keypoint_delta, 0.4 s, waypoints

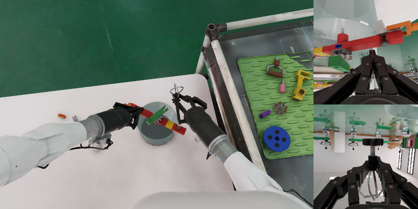R 75 826 387, -48 31 82, -86 4 -52, 15. L -59 873 356, 51 70 50, -67 -4 74, 0. Camera 1037, 0 92 40, 100 0 0

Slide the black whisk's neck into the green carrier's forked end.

R492515490489493497514491513 L500500500500500500500500500
